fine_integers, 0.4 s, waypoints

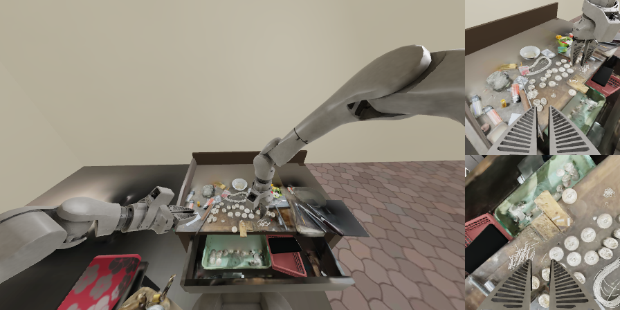R 454 -92 36, 0 0 -100, 66 75 0, 32. L 383 203 154, 49 -51 -71, -73 -69 0, 19. Base. Camera 51 31 661, 84 0 -55, -1 -100 -2
45444,-9173,3575,11159,29358,15,3162,38342,20350,15360,24377,-10505,10108,1890,0,0,0

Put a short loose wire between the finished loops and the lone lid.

45714,-9112,2953,11086,29339,39,0,38346,20352,15359,24361,-10524,10135,2038,-2,-2,-3
